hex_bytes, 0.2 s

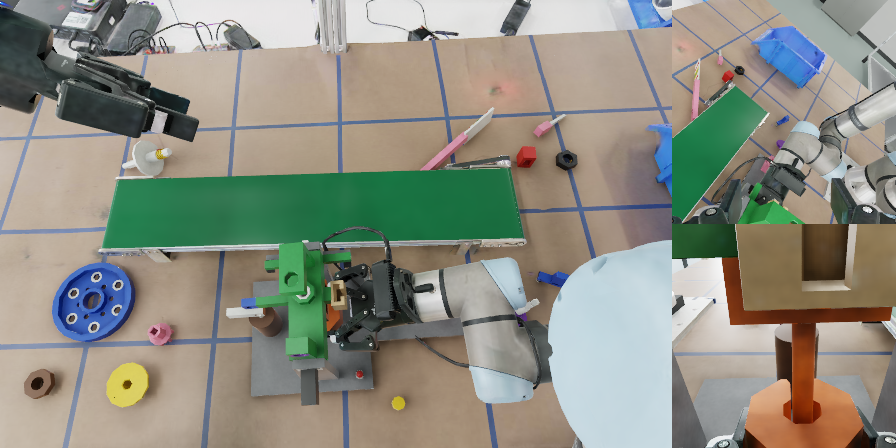R -63 728 156, -93 37 -6, -6 1 100, 65. L -160 330 261, 80 60 3, 40 -51 -76, 64. Camera 807, -4 91 41, 100 5 0

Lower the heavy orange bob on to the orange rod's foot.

7FD806800800800800B5880080080080080080043C
